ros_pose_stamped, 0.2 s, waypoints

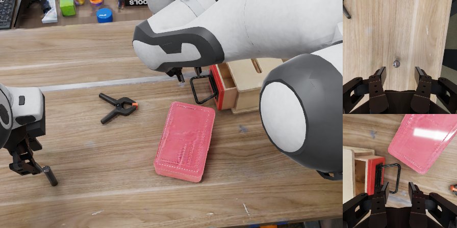R 646 -118 151, 4 -21 -98, -21 96 -21, 35. L 444 248 154, 1 -14 -99, -100 -9 1, 50. Camera 12 3 883, 57 -7 -82, -12 -99 0
right_pose: {position: {x: 0.6460, y: -0.1176, z: 0.1513}, orientation: {x: -0.106, y: 0.989, z: -0.105, w: 0.011}}
right_gripper: {position: 0.0347}
left_pose: {position: {x: 0.4443, y: 0.2484, z: 0.1537}, orientation: {x: 0.735, y: -0.674, z: 0.049, w: 0.049}}
left_gripper: {position: 0.0498}

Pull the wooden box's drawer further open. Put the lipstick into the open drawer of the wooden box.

right_pose: {position: {x: 0.6604, y: -0.1198, z: 0.1322}, orientation: {x: -0.066, y: 0.990, z: -0.122, w: 0.005}}
right_gripper: {position: 0.0349}
left_pose: {position: {x: 0.4504, y: 0.2460, z: 0.1417}, orientation: {x: 0.735, y: -0.674, z: 0.058, w: 0.059}}
left_gripper: {position: 0.0500}
